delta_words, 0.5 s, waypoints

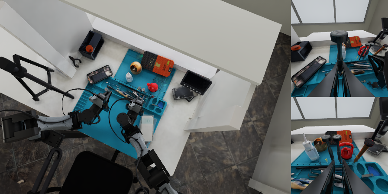R -21 1018 201, 40 18 90, 91 2 -41, 19. L -185 961 216, 54 18 82, 84 -1 -55, 10. Camera 1098, 0 98 20, 100 0 0

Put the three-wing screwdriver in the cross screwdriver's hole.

R right 3 down 8 near 3 tipnear 1 close 1 L left 1 tipaway 0 close 10
